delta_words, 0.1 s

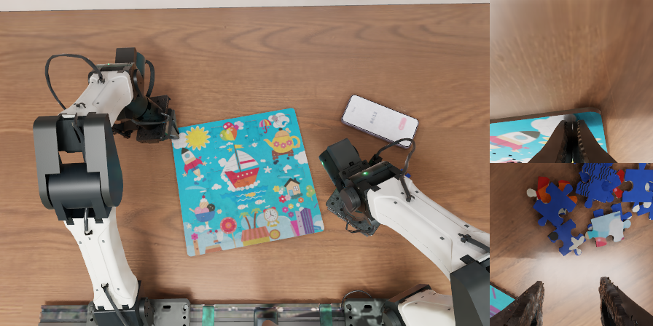R 217 840 180, 17 98 6, 78 -10 -62, 41. L -179 870 373, 36 93 -2, 7 0 100, 0. Camera 890, -1 95 33, 100 2 0

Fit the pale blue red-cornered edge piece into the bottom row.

R right 27 up 1 away 5 tipaway 3 cw 13 open 1 L left 1 down 11 near 9 tipnear 2 tipleft 1
